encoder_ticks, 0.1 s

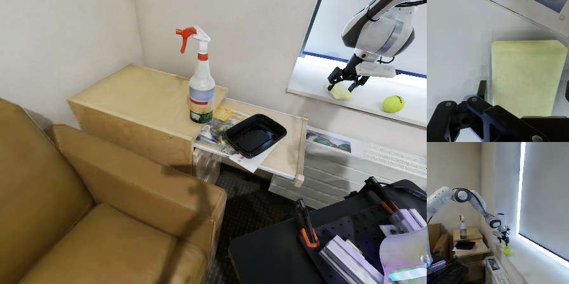R joints -32 47 -1 -95 11 152 -25, 606 -384 58, 18 -2 -98, 32 95 4, 88. Camera 36 425 482, 67 -28 -69, -33 -94 7
1683,2579,2038,962,2179,3774,1768,88

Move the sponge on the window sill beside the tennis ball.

1682,2586,2040,967,2180,3793,1764,88
